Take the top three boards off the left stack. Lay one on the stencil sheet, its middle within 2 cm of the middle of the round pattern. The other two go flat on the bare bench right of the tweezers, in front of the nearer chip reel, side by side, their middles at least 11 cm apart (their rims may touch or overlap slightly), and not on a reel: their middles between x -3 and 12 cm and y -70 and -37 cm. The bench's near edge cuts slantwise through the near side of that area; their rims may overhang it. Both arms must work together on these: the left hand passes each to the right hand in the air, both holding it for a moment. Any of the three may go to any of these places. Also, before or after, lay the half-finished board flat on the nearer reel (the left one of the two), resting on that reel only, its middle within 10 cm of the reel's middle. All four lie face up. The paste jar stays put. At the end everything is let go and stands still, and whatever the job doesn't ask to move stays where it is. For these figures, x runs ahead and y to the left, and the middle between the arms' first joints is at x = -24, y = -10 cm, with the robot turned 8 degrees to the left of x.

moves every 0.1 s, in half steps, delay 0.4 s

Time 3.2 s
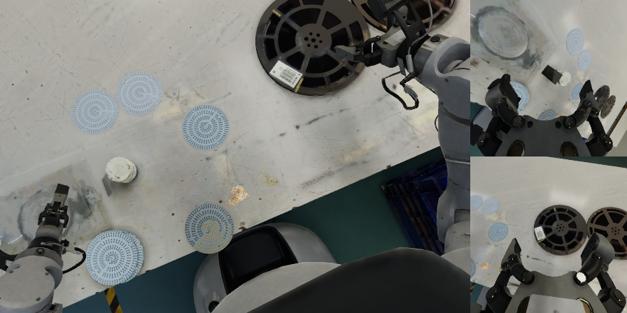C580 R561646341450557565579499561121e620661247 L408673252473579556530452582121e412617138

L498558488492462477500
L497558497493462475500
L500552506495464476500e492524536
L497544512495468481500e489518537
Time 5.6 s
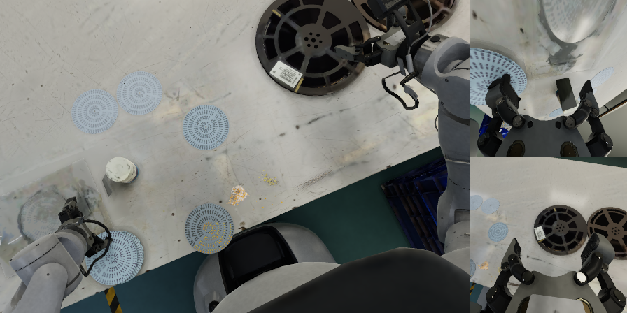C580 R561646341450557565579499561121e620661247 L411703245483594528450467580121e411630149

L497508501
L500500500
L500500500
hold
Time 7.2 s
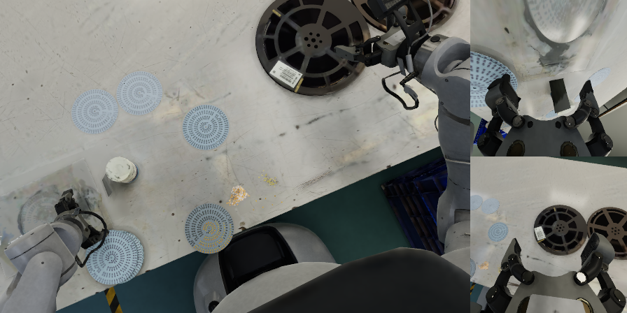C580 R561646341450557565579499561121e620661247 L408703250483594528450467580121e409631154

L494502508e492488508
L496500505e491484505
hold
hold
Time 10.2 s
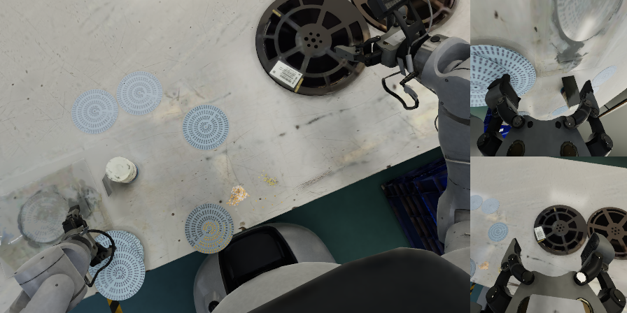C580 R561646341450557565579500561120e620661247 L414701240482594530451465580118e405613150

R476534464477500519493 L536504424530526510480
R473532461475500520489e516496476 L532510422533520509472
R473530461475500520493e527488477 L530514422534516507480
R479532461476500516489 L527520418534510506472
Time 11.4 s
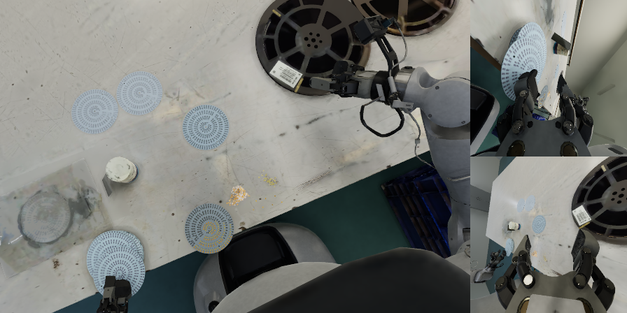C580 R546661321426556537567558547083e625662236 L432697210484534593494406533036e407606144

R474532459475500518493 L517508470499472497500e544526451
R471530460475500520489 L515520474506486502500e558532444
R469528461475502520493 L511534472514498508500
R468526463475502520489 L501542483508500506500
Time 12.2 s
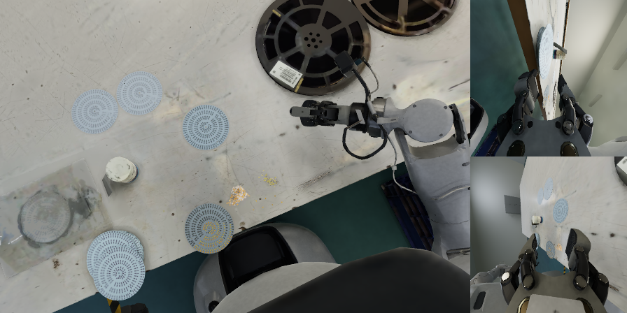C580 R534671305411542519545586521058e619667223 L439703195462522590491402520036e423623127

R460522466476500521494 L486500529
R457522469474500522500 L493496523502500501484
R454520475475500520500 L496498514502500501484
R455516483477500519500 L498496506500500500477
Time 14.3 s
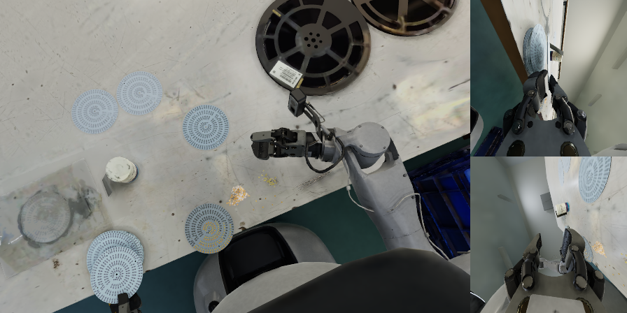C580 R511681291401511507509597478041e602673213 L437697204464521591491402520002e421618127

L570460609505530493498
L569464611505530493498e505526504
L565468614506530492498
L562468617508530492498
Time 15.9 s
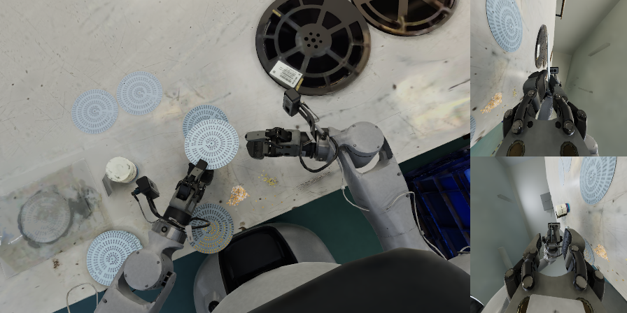C580 R507681291401511507509597478041e600674214 L484681280538518591490403523002e427653152

R493502501500500500467
R497500501500500500476
R500500500500500500489
hold
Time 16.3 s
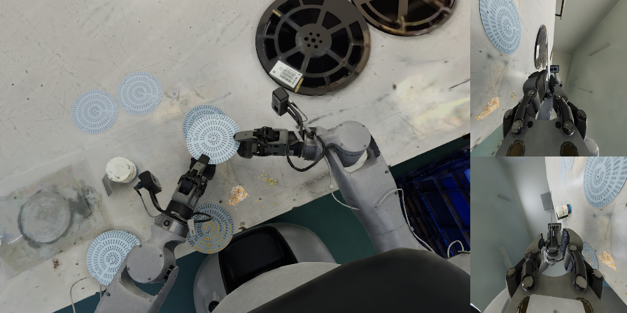C580 R501682292401511507509597478029e597675216 L485681282538517591490403523002e428655154

hold
hold
hold
hold
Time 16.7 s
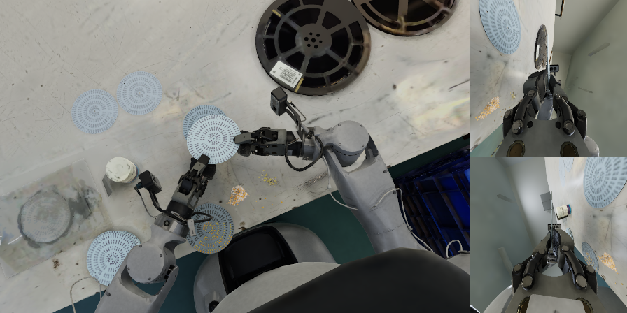C580 R501682292401511507509597477002e596675216 L485681282538517591490403523002e428655154

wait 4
L500500500500500500529
L500500500500500500529
L500498500500500500520
L500498500500498500505
L499498502
L502496501
hold
L496496490500500500505
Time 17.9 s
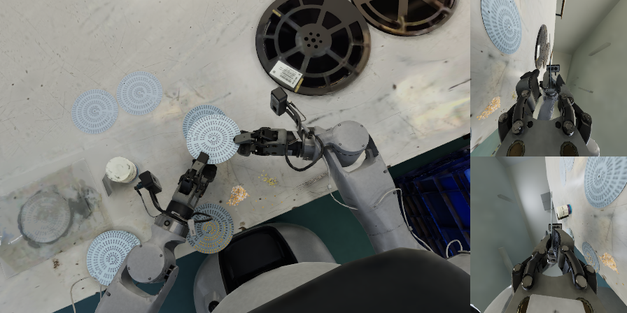C580 R501682292401510507509597477002e596675216 L485682282538518591491403523029e428655154

L489496478500500500505
R523502503502506496499 L480492459
R545502506500510494499 L474490444
R579504509499514491499 L461494443488492502513
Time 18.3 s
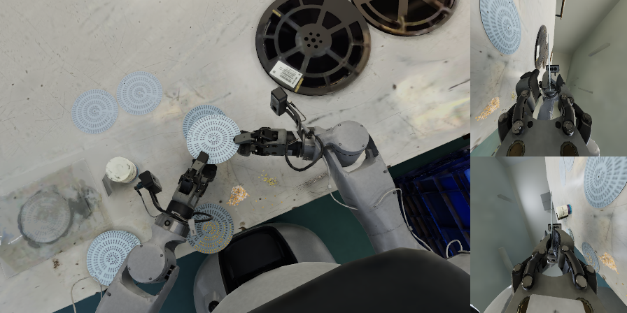C580 R501682292401510507509597477002e596675216 L485681282538518591491403523031e428654154

R599502511500518489499 L451498445475484503513
R621504511499522487499 L433494446469480502520
R632506509499522487499 L417496448466476503514
R639508510499522487499 L406500455465476505520e458404481
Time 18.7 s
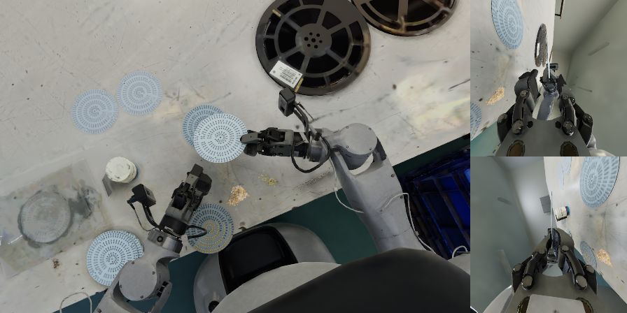C580 R505682292401512510510597478002e598674214 L482679275538517591490403522034e425649148

R637508509499520487499 L407504457464476503514e458398496
R637508509499520487499 L402508464464476504520
R637508509499522487499 L405510467465478505514
R638510507499522487499 L403510473465476505520
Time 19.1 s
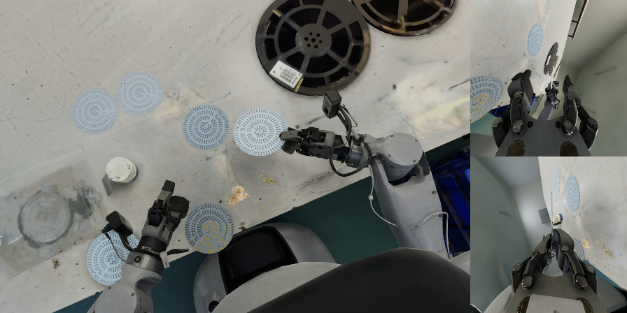C580 R531682295406521526514596475002e608669202 L466680263522541589485412544060e415629142

R638510507499520487499 L407520473463480506514
R640514508499522487499 L400524474461482510521
R640514508499522487499 L395524482465476507515
R638518507498522488499 L397526492467474506520
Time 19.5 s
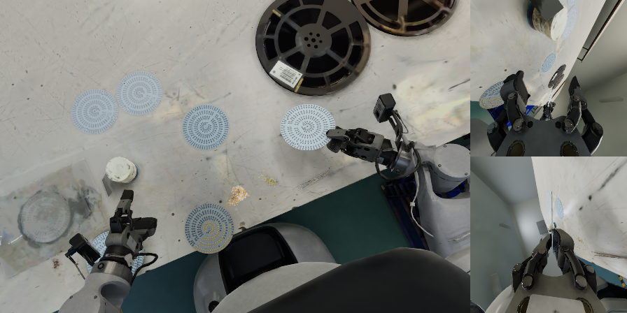C580 R555683297412528538518595473002e614663195 L448682256507560579476424560082e406608145

R638520507498522488499 L399530499467474506514
R631524507498522488499 L416540504469476502508
R624524508498522488499 L432544508473478502500
R608528506498522488499 L454546511477486503500
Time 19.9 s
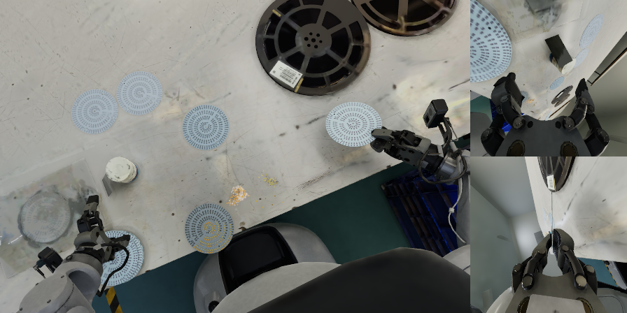C580 R586685299422536552523593470002e618658190 L426688249492583555465446576109e402584161

R595530505499520487499e514486497 L469544513481490503500
R572534504498520488499e509490495 L482536512490496502500
R556536501498518490499 L490528513
R533534499499512493499 L495516507
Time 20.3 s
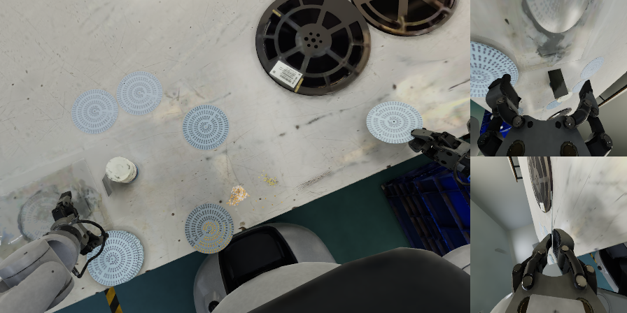C580 R611689300434542563525590466002e621655189 L411697249484593534452462579120e401585171

R518532499500510496499 L498504504
R506518500
R501506498 L498498504
R502502501
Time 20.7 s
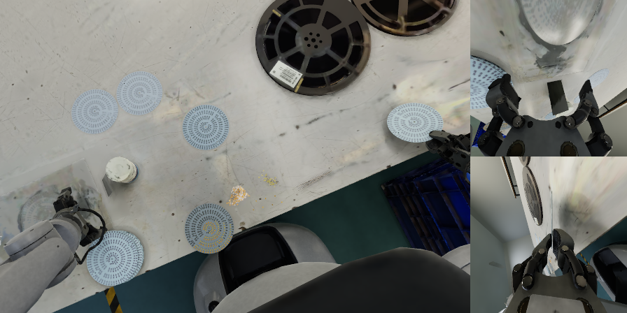C580 R625696301446547570528588462002e622654189 L407703251482594528450467580120e401585183

hold
hold
hold
hold
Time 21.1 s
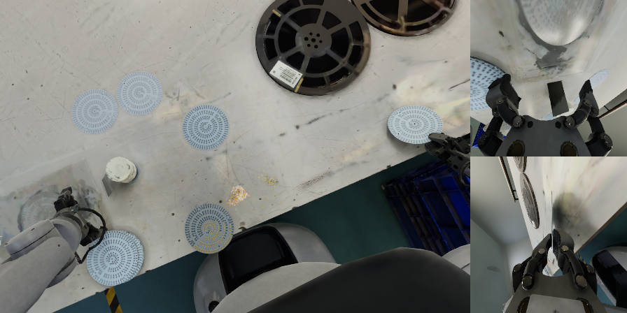C580 R626699301449548572528588461002e621655188 L407704251481594528450467580120e401585183

hold
R503504499500500500517 L500506500
R504510495500500500517 L500514500
R506514492500500500531 L507510488
R505516489500500500521 L514504478
R505516487499500502523 L519502471
R509514484499500502514 L519500471
R513508479497500501508 L519500471
R517502475 L519500471
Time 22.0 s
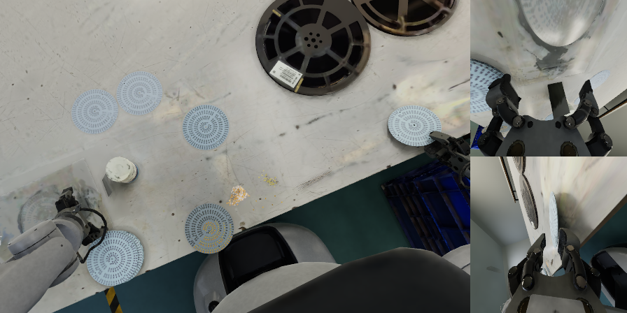C580 R628701300450548572528588461029e620655188 L408705250481594528450466580120e401586184

R523494466 L518500473
R524490462 L517500475
R520494472 L511500483
R515490480 L508496492
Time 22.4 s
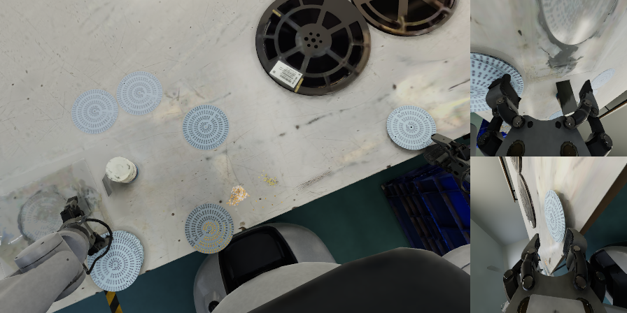C580 R629703298449548572528588461048e620655188 L410705246481594528450466580120e401586180

R510486482 L504492495
R510484482 L503492497
R508486486 L503494497
R506490490 L503494497
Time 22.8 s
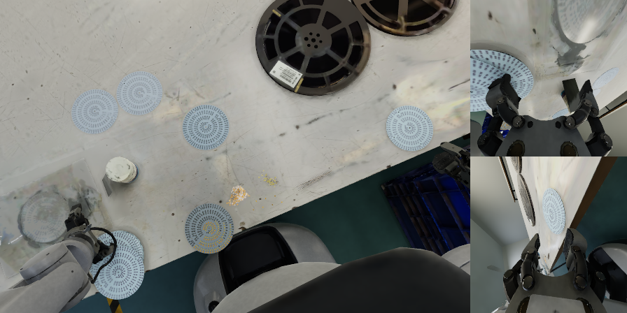C580 R633701291449548572527588461048e620652185 L413705241481594528450466580120e400586176

R504490491e509480489 L502496496
R504490491e510478487 L502496496
R503494488 L503496497
R504492491 L503496497
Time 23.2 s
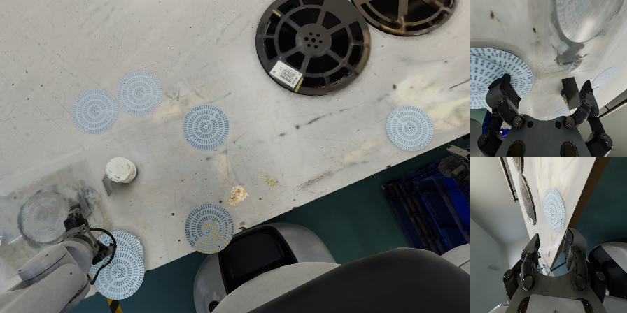C580 R635699289449548572527588460048e621651183 L413704241481594528450466580120e400586175

R502494494 L503498497
R499498497
R498498499
hold
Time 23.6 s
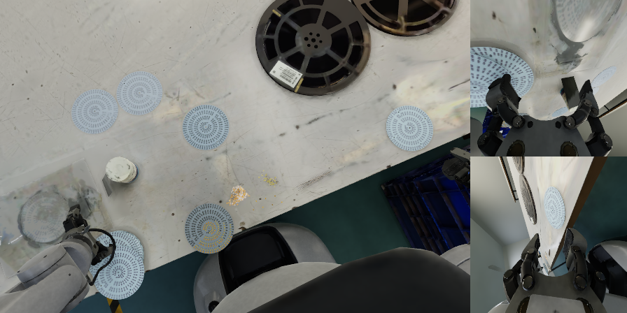C580 R636697287449548572527588460048e622648181 L414703241481594528450466580120e400586174

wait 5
R490488498502498501500 L513494490509512504483
R482478497501494503500 L525488480517526507483
R463470495500490506500 L538486466527528507472
R449466498501486509500 L536480461538528512481
R431466500501484507500e509478489 L537484448541526511472
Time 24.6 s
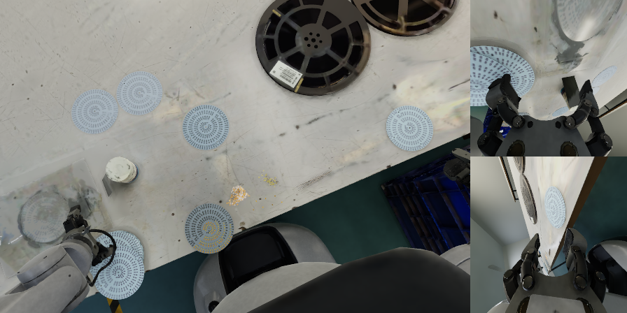C580 R636696287449548571527588461048e622647181 L414702240481594530453465581117e401586172

R422472500500484506500e508476486 L532494433535524510480
R414480499499484508500 L527504429535520510471
R415482502501484509500 L528512423534516507480
R415484502501484509500 L522520420534510506473
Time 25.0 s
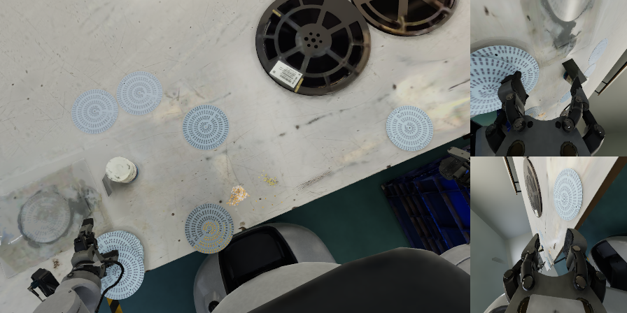C580 R628689286441545568526589463048e622646180 L420698235482581556473441576085e402586161

R412484503501486509500 L522524420536504506481
R412486504501486509500 L522520425534498506489
R412488504501484509500e503504508 L522514431533496505500
R412490504501484507496e506506511 L522510437526490506500
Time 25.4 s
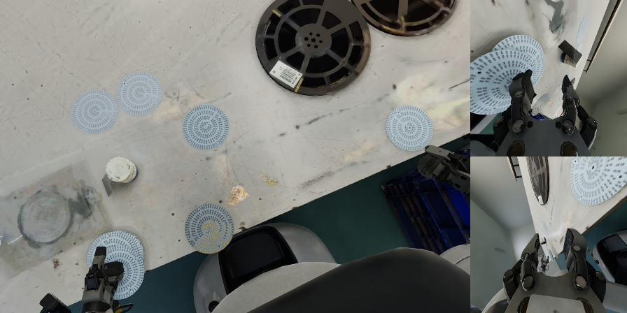C580 R611685286432541560525591466048e623644178 L427696224487558580489419557050e402590158

R412490504501484507500 L522512437517484505500
R411490506501484509500 L523510445508480501500
R411492506502484510500 L520512447500476500500
R411492506502484510500 L517510459500474500500
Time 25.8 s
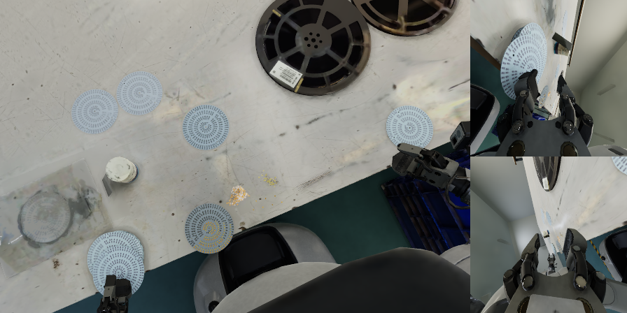C580 R593682287423537552523592468047e622645179 L432697211484534593494406533035e407606143

R411494506501484509500 L510508470500472500500
R411494506501484507500 L509520473507484503500
R409494506502484510500 L511534472513498505500e573540444
R409492506502484510500 L500542485507500505500e561532458
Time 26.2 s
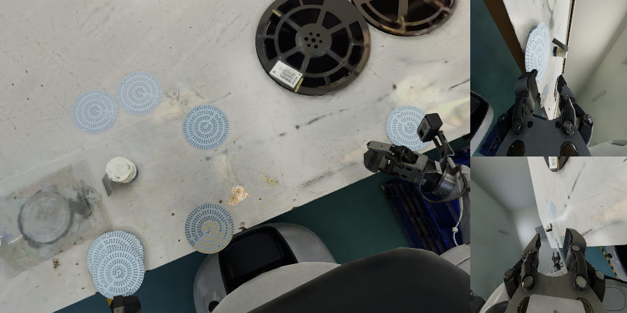C580 R578681287417532545521593471045e623648182 L436699201472528592492404527035e414615134

R411494506501484509500 L489538495
R413496507501484509500e482540544 L487524516
R413498507501484509500e476542547 L484514528
R412498509502486510500 L485506531
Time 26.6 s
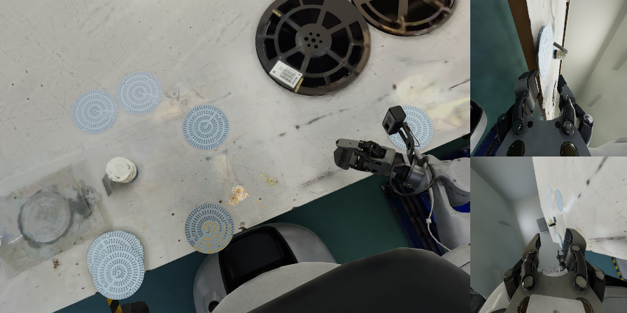C580 R557680288410526534517595473045e622654189 L439704196462522590490402520035e425623124

R413500507502486510500 L486500529
R413500507501484509500 L492498520501502503485
R412500509501484509500 L495500511502502501485
R418502509501486507500 L497498503500500500477
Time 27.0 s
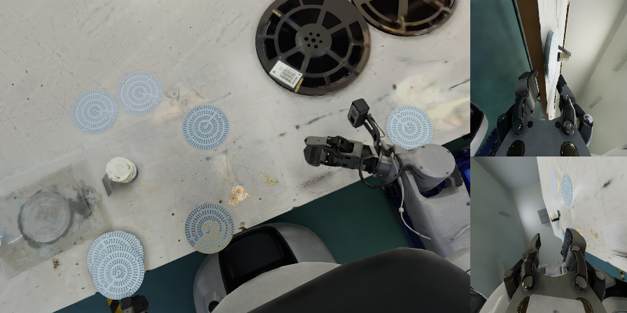C580 R539680289405520524514596475045e619661198 L437708199461522589491402520035e428626124

R425502508501488507500 L498496499498500499484
R443502507500492504500 L498486499498500499486
R458502507500494504500 L499478497500500500495e497480492
R479502504 L499466497e492470492
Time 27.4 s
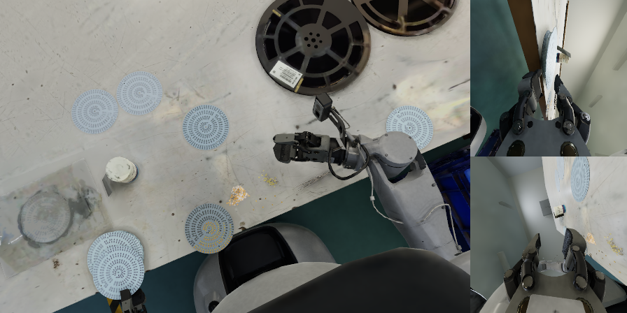C580 R522680290402514513511597477045e614668209 L435708203461521590492402519018e427627125

R492502503 L498456495
L499472497
L500492500
hold
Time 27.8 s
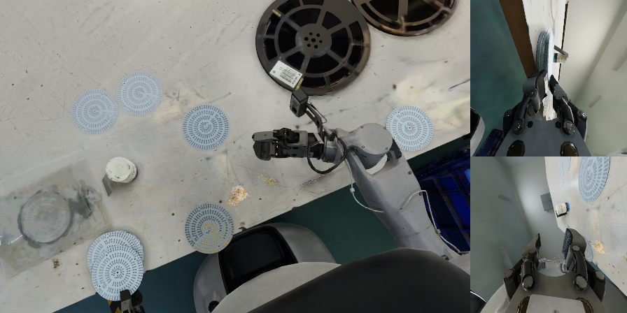C580 R512680291401511508509597478045e609671215 L435704203461521590491402519003e426624125

hold
hold
hold
hold
